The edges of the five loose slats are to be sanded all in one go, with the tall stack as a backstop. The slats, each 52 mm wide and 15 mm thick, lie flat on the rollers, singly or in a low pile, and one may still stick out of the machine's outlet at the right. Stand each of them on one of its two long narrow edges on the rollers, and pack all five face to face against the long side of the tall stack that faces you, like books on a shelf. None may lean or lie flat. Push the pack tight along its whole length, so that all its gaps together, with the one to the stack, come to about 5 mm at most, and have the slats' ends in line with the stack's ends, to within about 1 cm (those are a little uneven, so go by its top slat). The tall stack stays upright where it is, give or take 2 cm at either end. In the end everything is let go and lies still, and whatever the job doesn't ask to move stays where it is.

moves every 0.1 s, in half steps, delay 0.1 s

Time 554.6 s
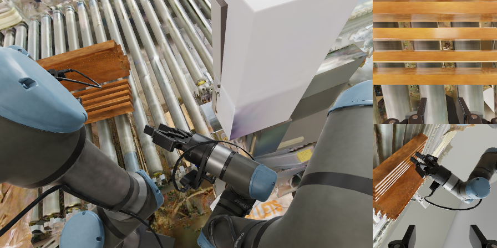C560 R461625323414500551471418451069 L372669360499600502597501524040

L502584499511500502500
L504560495508500502500
L502530496
L502508499
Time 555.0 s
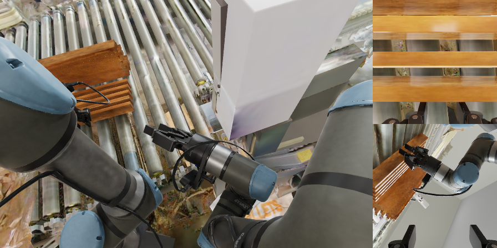C560 R461625323414500551471418451069 L373682360498600508597500524040

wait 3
L499502506
L496502512
L495500518
L496500519
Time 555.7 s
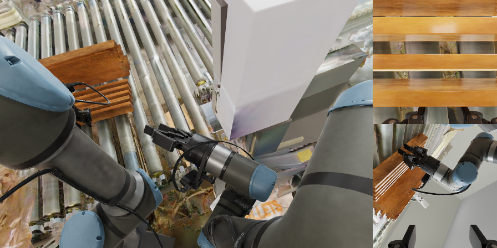C560 R461625323414500551471418451069 L372683361498600509597500524040

L496500519
L495500521
L494500519
L495500518
